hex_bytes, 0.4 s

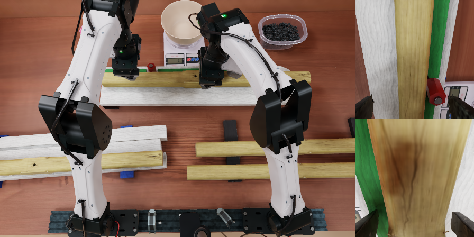R 75 694 373, -16 99 -3, 0 -4 -100, 68. L -146 624 371, 0 100 2, 1 -2 100, 68. Camera 783, -2 95 32, 100 2 0

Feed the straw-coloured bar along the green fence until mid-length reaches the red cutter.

A0D8066178168EF8144158017F39B787581C7FF3F3
